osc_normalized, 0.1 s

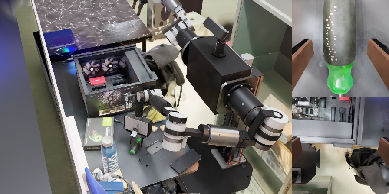R 252 -534 503, 30 -1 -96, 2 -100 1, 74. L 463 47 37, 14 15 -98, 72 -70 0, 52. Camera 821 1153 1392, -26 -70 -66, -94 35 0

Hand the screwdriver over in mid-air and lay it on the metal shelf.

[0.000, 0.000, 0.000, 0.000, 0.000, 0.000, -1.00, 0.001, 0.000, -0.013, 0.000, 0.000, 0.000, -0.37]
